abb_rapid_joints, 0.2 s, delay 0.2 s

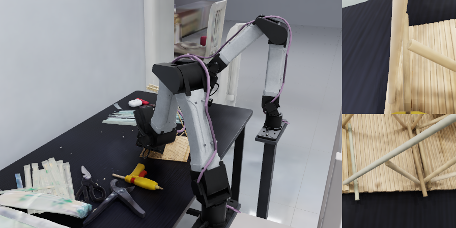R joints 11 90 44 -23 -47 -86, 276 -133 72, 11 77 -63, 94 13 33, 37. L joints -29 113 40 40 28 36, 347 32 23, 43 -77 -47, -90 -33 -29, 2. Camera -256 1015 625, 43 -81 -40, -88 -47 0
T_ROB_R: MoveAbsJ [10.9,89.8,44.5,-22.6,-47.0,-86.1], vmax, fine, tool0;
T_ROB_R: g_MoveTo 36.7;
T_ROB_L: MoveAbsJ [-28.7,112.8,40.0,40.3,27.6,35.8], vmax, fine, tool0;
T_ROB_L: g_MoveTo 2.4;

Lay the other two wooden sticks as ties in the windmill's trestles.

T_ROB_R: MoveAbsJ [10.3,92.0,49.2,-31.7,-46.4,-86.9], vmax, fine, tool0;
T_ROB_R: g_MoveTo 37.3;
T_ROB_L: MoveAbsJ [-28.2,113.2,40.0,40.2,28.3,36.0], vmax, fine, tool0;
T_ROB_L: g_MoveTo 0.0;
